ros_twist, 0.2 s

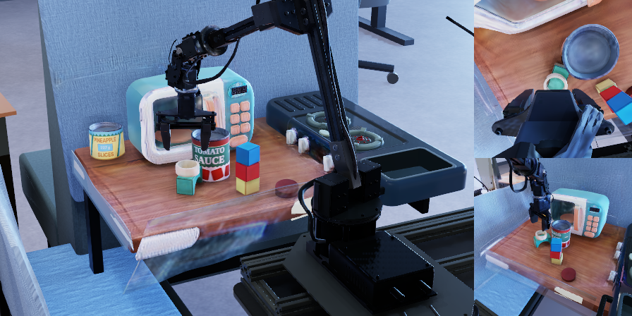R 349 112 91, 3 3 -100, -32 -95 -4, 56. Camera -889 554 638, 84 -36 -40, -40 -92 0

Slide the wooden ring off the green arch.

twist: {linear: {x: 0.005, y: 0.009, z: -0.021}, angular: {x: 0.00, y: -0.02, z: -0.04}}
gripper: {position: 0.056}
